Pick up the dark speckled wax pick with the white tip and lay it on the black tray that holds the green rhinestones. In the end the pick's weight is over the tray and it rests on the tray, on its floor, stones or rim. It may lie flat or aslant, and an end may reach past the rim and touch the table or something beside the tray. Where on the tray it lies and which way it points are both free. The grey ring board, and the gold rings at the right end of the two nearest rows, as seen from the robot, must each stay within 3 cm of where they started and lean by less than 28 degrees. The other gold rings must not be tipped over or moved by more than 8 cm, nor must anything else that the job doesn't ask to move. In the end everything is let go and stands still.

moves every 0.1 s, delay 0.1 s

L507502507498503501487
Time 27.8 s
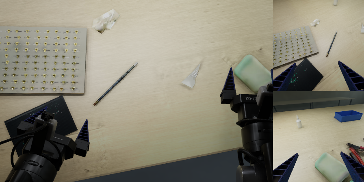C580 R572725309500527596600501499104e570685177 L457723277523557579596501471103e426664163

L515504514495507502487
L522503523494510503472
L525504526494511503478
L520502521496508502488
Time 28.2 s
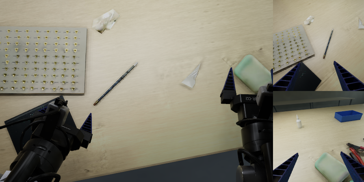C580 R572725309500527596600501499104e570685177 L465726285530566569591502458071e422674177

L519506519495509503477e485520543
L523510522493511504479e485521554
L518506520496508503489
L518509519496508502477
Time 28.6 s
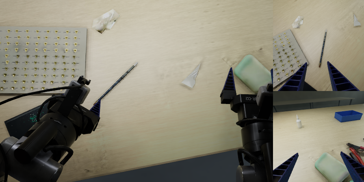C580 R572725309500527596600501499104e570685177 L472728292534572561586503449050e419681194

L521515519493511503478
L516510518495508503488
L513512514495507503500
L513517511494508503500
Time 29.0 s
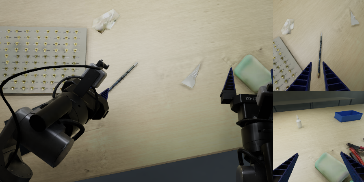C580 R572725309500527596600501499104e570685177 L480735299538579548577501437028e420685211

L510515512496507503500
L508513509496505502500
L505507505498503501500
L502507503
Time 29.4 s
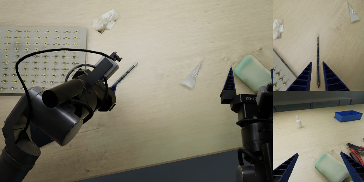C580 R572725309500527596600501499104e570685177 L483739302539581543573500432028e421686218

L502509502
L502509502499501500500
L502507502
L502506502
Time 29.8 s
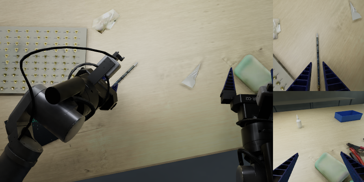C580 R572725309500527596600501499104e570685177 L484742302540582542573500431028e422686219

L502506501
L502505502
L502505502499500501500
L501503501
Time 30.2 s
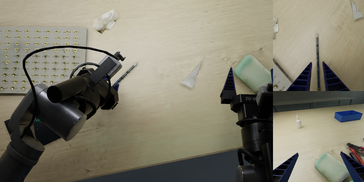C580 R572725309500527596600501499104e570685177 L485744303539582541573500431028e423686220

hold
hold
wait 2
L500503500
L500505500
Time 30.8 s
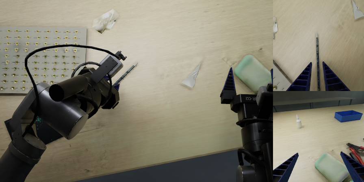C580 R572725309500527596600501499104e570685177 L485745303539582541573500431028e423686220

L501506500
L501504500
L501504499501501500500
L501505500
